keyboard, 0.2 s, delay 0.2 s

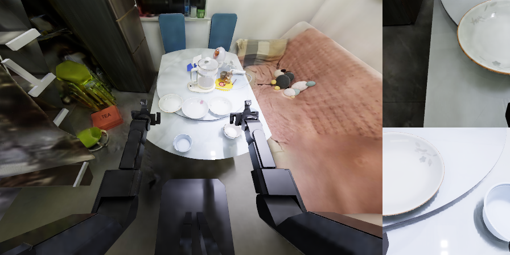R 297 522 390, 10 56 83, 99 -13 -3, 100. L -249 513 388, -10 54 84, 99 16 2, 99. Base. Camera 636, 0 87 50, 100 0 0

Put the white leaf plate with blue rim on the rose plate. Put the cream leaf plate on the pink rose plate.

R> x1 B 10 1 0.0
